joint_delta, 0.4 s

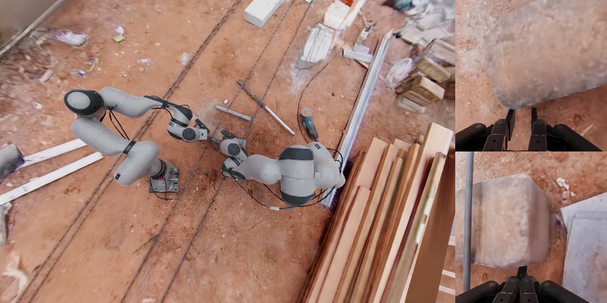R joints 118 37 -35 -132 45 182 73, 203 86 48, 36 30 -88, -37 -83 -43, 0. L joints -126 -60 96 -163 104 108 -71, 271 250 51, 34 8 -94, -65 -70 -29, 24. Camera -122 12 1138, 23 0 -97, 1 -100 0

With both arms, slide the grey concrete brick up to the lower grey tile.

R532494457489501486516500 L518496472513492514549499
